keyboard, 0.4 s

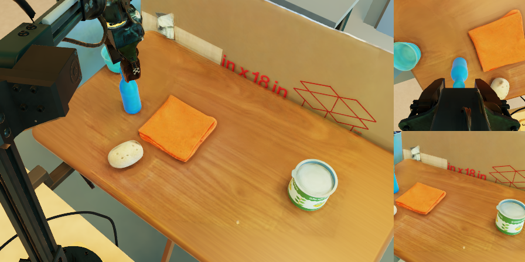R -119 449 438, 2 100 3, 54 2 -84, 42. Camera 564, 0 83 56, 100 0 0

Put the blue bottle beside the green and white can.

> a1 f5 w1 l1 x42
